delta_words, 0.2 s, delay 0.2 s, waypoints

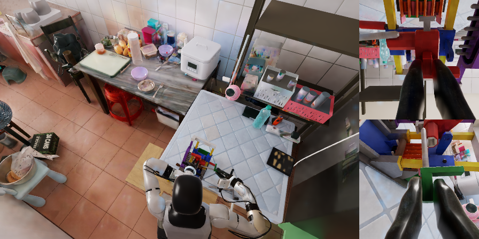R 238 1049 373, -62 32 71, 21 -81 55, 12. L 113 1017 416, 37 50 78, -90 -3 44, 10. Camera 1199, 1 82 57, 100 -2 0

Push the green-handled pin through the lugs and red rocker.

R right 0 tipaway 0 close 12 L down 1 near 1 tipaway 0 close 10
